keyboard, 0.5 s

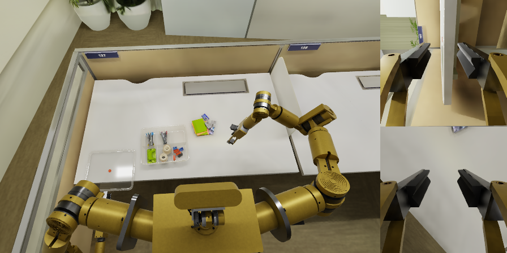R 235 1106 503, -15 98 14, 53 -4 85, 43. L -493 1262 211, -6 4 100, 1 100 -4, 42. Camera 1266, 0 89 47, 100 1 0

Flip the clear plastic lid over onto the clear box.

R> z2 L> a1 f1 w25 i1 l1
